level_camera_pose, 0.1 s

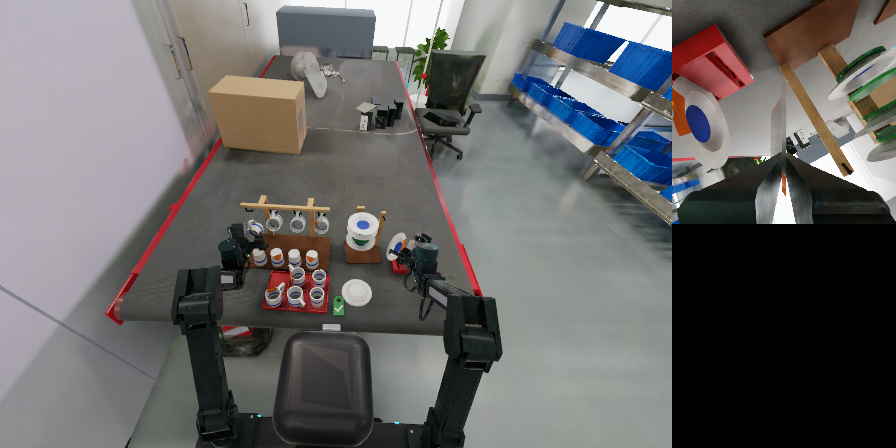R 268 773 605, -14 49 86, -87 -47 13, 4. L -289 770 676, 10 20 97, -98 16 7, 56. Camera 930, 2 72 69, 100 -3 0
R567693401486549586413453513004 L428693419510520597402516507056

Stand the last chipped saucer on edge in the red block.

R569693403491555583405471509000 L428691420519503598402507519040
